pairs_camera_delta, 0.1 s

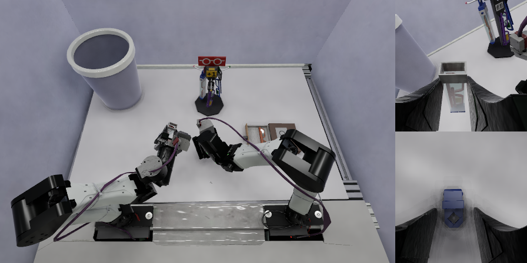R 27 58 917, -35 -32 88, 88 -42 20, 51. L -93 -10 742, 19 -89 41, 89 33 32, 30. Camera 851, 0 -49 -87

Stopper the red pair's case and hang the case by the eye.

R: position x=-2 y=+1 z=+0 rotation rx=-0.1 ry=-0.6 rz=+0.1 grip=+1 | L: position x=+0 y=+0 z=+0 rotation rx=+0.0 ry=+0.1 rz=+0.0 grip=-30
